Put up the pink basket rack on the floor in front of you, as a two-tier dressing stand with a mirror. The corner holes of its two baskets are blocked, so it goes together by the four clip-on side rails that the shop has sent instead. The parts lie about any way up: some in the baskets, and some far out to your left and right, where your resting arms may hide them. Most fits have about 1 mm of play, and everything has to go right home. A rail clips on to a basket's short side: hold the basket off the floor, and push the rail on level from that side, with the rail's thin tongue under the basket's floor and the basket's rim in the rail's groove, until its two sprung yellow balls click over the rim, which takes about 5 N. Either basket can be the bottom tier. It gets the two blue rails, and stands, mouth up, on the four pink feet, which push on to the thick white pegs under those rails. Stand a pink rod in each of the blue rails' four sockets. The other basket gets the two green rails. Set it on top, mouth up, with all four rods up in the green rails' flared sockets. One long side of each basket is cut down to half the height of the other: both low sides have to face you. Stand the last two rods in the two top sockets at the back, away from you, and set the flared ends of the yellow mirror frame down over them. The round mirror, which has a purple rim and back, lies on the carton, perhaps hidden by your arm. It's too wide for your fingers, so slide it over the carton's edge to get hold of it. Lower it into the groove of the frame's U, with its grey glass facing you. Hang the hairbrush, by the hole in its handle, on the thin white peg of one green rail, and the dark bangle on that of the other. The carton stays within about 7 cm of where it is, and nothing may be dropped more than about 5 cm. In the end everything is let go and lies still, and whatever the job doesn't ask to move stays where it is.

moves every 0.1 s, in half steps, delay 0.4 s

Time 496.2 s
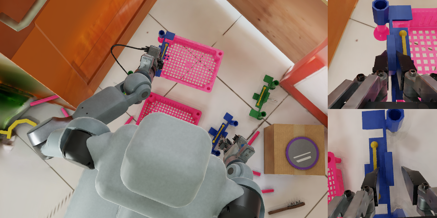C581 R564935286497584554577536448032e570824170 L496906376526571565594499465010e404837276

R498502505502500499469
R497500503502500499469
R496500502501500502479
R497502499498500501491
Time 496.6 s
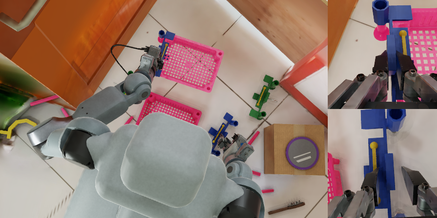C581 R564937288497584554577536448032e570825171 L496906376526571565594499465010e404837276

R497502499500500500491
R500500500500500500491
R500500500
hold
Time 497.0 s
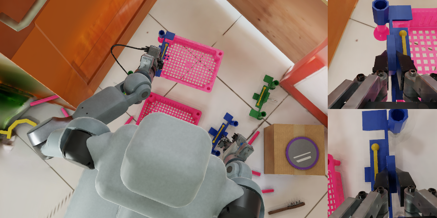C581 R564937288497584555577537448010e570825171 L496906376526571565594499465010e404837276

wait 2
Re528494506
Re557488513
Re570486519
Re568486524
Re567486527
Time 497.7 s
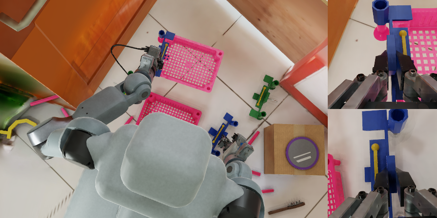C581 R564937288497583555577537448010e574824173 L496906376526571565594499465010e404837276

Re565484532
Re564484535
Re561484538
Re558484541
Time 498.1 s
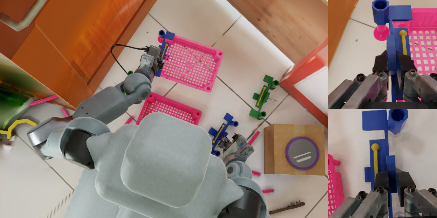C581 R564937288497584555577537448010e586822176 L496906376526571565594499465010e404837276

Re557484544
Re554484547
Re551484551
Re550484553
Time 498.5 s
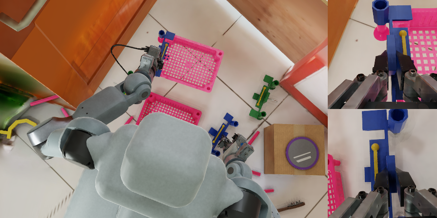C581 R564937288497584555577537448010e598818184 L496906376526571565594499465010e404837276

Re547484557
Re544484560
Re540484561
hold
